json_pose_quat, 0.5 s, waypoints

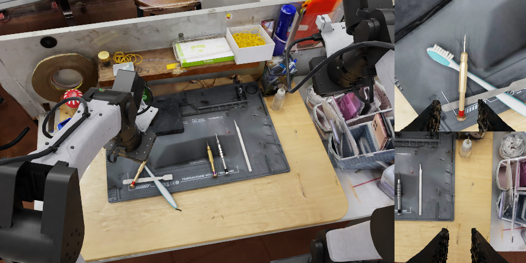R 289 -272 277, 40 -1 -92, -1 -100 1, 21. L 322 117 84, 16 -7 -98, -51 -86 -2, 33. Camera -105 56 813, 53 -11 -84, -19 -98 0
{"right": {"position": [0.289, -0.272, 0.277], "rotation": [0.005, 0.979, -0.002, 0.205], "gripper": 0.021}, "left": {"position": [0.322, 0.117, 0.084], "rotation": [0.011, 0.961, -0.263, 0.087], "gripper": 0.033}}

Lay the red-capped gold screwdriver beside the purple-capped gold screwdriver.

{"right": {"position": [0.282, -0.283, 0.310], "rotation": [0.004, 0.969, 0.010, 0.249]}, "left": {"position": [0.320, 0.115, 0.070], "rotation": [0.005, 0.961, -0.272, 0.042], "gripper": 0.032}}
